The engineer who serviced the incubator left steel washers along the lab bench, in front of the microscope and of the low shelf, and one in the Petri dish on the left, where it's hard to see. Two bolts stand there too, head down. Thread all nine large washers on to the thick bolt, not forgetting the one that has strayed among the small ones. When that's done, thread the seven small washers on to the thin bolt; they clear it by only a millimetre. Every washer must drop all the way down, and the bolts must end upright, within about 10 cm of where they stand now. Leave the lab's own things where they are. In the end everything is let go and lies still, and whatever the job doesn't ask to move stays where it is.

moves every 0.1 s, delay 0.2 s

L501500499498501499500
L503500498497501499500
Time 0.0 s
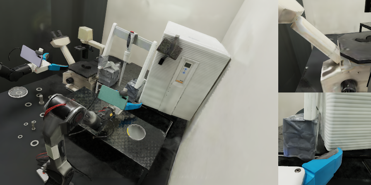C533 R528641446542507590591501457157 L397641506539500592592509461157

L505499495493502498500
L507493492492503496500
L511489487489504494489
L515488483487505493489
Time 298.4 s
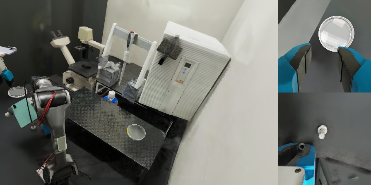C533 R423695396502600501433501574016 L341672451499595531600501499045

hold
R500497500
R500495500
R498489500
R495483503503500502490
R491477506505503504490
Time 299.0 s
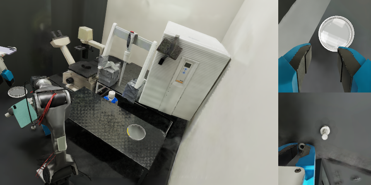C533 R424694394504600498433504574016 L341672451499595531600501499045

R486473509507506505490
R486476509507512506490
R486479509507517507490
R487483509506520507490
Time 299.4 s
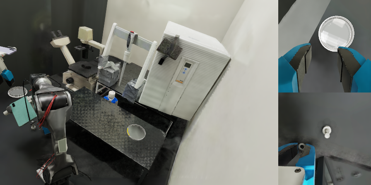C533 R423690393502600501436501577016 L341672451499595531600501499045

R487486509506521507490
R488488509505521507490
R488489509505520508490
R489490509505520508490
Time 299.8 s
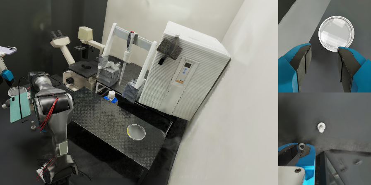C533 R422685393498600504453495588016 L341672451499595531600501499045

R489490509506520509490
R488490508505520510490
R488490508505520510490
R487490508505520510490
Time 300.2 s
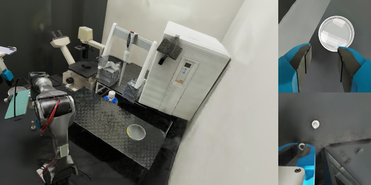C533 R422683394494600508474491596016 L341672451499595531600501499045

R487490508505520511490
R487489509505521511490
R487489509505521512490
R487489509505521512490
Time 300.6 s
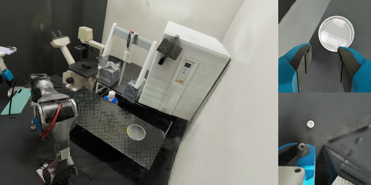C533 R421682394489599513497487599016 L341672451499595531600501499045

R487489509505521513490
R486489508504521513490
R486488509504521513490
R486488509504520513490
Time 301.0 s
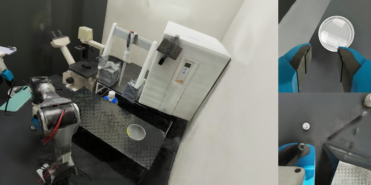C533 R419680394482597519524486596016 L341672451499595531600501499045

R487488509504520513490
R487488509503519513490
R488488509503519513490
R487488509503518513490
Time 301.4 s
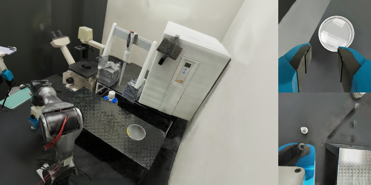C533 R417679393476594524547490588016 L341672451499595531600501499045

R487489509504517513490
R487489509504515512490
R487489509503514512490
R488489509503512511490
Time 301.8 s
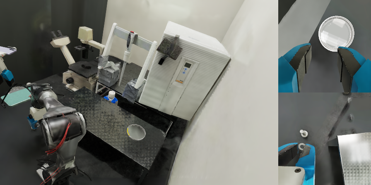C533 R416679392472592528562495578016 L341672451499595531600501499045

R488489509503510509490
R489490509504507507490
R490490509504505506490
R491490509504503505490
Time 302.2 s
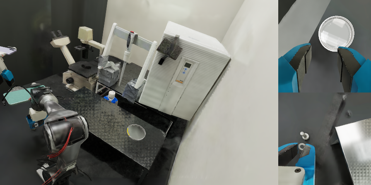C533 R415678392469590531572501569016 L341672451499595531600501499045

R492490509504501504490
R492490510504500503490
R492490510504500503490
R492490510504500503490
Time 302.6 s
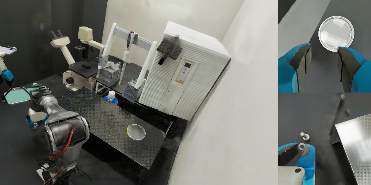C533 R414678391468589532575503566016 L341672451499595531600501499045

R493491509504500503490
R495493506503500502490
R497495504
R499498502
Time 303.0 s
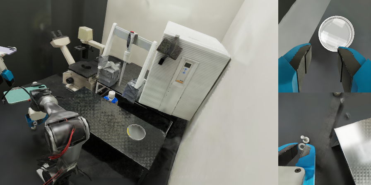C533 R413677394466587535575503566016 L341672451499595531600501499045

hold
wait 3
R496500503
R493501504
R491503505
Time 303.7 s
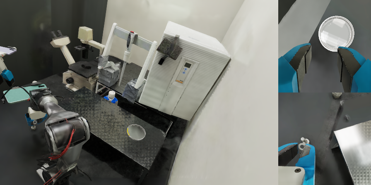C533 R412676394466587535575502566016 L341672451499595531600501499045

R491506505
R494506503
R495506502
R495507502
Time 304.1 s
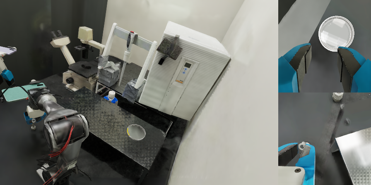C533 R410676396465587536575502566016 L341672451499595531600501499045

R496507502
R496507502
R497506502
R497506502
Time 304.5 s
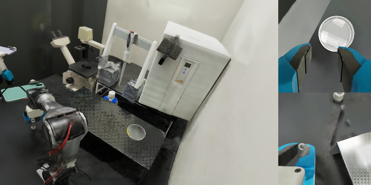C533 R408677397465587536575502566016 L341672451499595531600501499045

R498506501
R499506501
R499505500
R499505500
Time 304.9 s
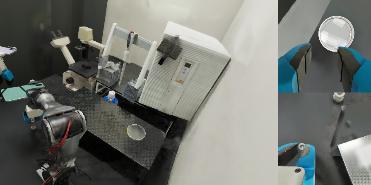C533 R407678397465587536575502566016 L341672451499595531600501499045

R500505499
R500504499
R500504499
R500504499
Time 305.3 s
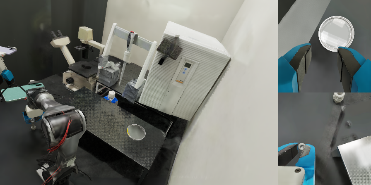C533 R407678398465587536575502566016 L341672451499595531600501499045

R500504499
R500503499
R500502499
hold
hold
